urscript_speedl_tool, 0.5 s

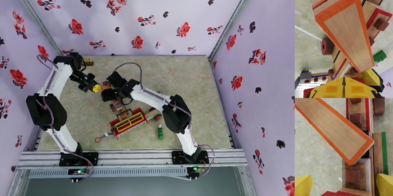R -190 781 442, -55 79 25, 79 41 45, 75. L -260 746 466, 52 86 -1, 57 -34 75, 0. Camera 912, 2 88 48, 100 -2 0

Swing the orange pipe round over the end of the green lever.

speedl(in_tool([0.000, 0.000, 0.000, 0.00, 0.00, 0.00]), a=5) # right
rq_move(50) # right
speedl(in_tool([0.000, -0.001, 0.001, 0.01, 0.00, -0.01]), a=5) # left
rq_move(255) # left
